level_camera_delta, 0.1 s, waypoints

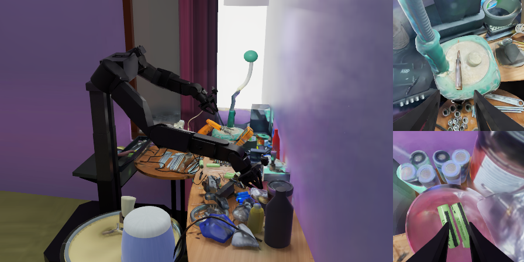R 257 756 1389, 58 78 -25, -39 0 -92, 25. L 107 656 2129, 67 71 -22, -41 11 -91, 44. Camera 810, 0 34 94, 100 0 0

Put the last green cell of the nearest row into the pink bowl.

R480450510500499500499 L500499500500500501501
